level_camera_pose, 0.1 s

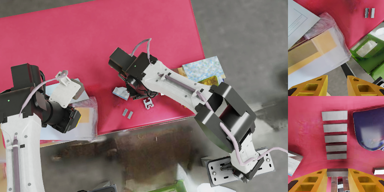R 0 929 200, 2 100 -1, 98 -2 21, 24. L -206 804 104, 25 97 5, 87 -20 -45, 21. Camera 959, 0 98 19, 100 0 0
R500732300502600499598498521024 L449701276525597505587480455021

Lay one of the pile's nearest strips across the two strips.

R494716298496600503600505495018 L449701276525597505587480455022
